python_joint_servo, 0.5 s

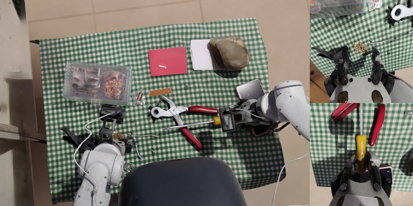R joints -60 -22 35 -99 -65 -52 19, 298 -250 30, -2 50 -87, 100 2 -1, 30. L joints 102 -85 -66 -121 93 5 -77, 284 114 53, 36 -12 -93, -31 -95 0, 67. Camera 184 11 1301, 15 -2 -99, -14 -99 0
right.servo_j([-1.039, -0.386, 0.609, -1.721, -1.132, -0.915, 0.330])
right.gripper.move(0.030)
left.servo_j([1.784, -1.486, -1.150, -2.108, 1.628, 0.080, -1.343])
left.gripper.move(0.067)

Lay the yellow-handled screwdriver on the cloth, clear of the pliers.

right.servo_j([-0.943, -0.335, 0.520, -1.768, -1.063, -0.894, 0.353])
right.gripper.move(0.000)
left.servo_j([1.786, -1.486, -1.150, -2.109, 1.628, 0.082, -1.345])
